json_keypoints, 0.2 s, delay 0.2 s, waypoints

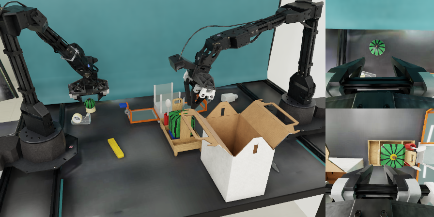R -29 -17 172, -1 31 -95, 100 3 0, 26. L 278 313 77, 56 3 -83, 5 -100 0, 61. Camera -811 277 627, 84 -21 -49, -24 -97 0
{"right": {"points": [-28.3, -54.1, 285.8, -52.4, -18.2, 171.5, -6.6, -16.6, 171.6]}, "left": {"points": [211.4, 309.1, 176.2, 280.6, 272.5, 76.6, 276.1, 353.4, 76.8]}}

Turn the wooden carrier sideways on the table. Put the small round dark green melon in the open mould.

{"right": {"points": [-28.1, -54.2, 286.0, -51.8, -18.2, 171.7, -6.5, -16.6, 171.8]}, "left": {"points": [215.9, 308.0, 178.6, 286.7, 273.5, 79.4, 280.3, 354.2, 79.9]}}
